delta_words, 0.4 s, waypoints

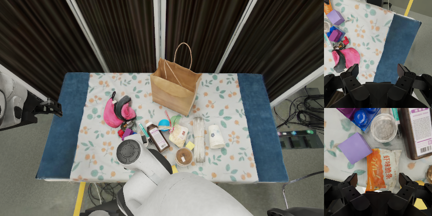R -100 808 75, 0 100 0, 96 0 26, 85. L -417 572 208, 0 100 1, -97 0 -25, 80. Camera 882, -2 92 39, 100 2 0

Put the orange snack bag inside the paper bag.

R right 3 down 35 near 2 tipaway 0
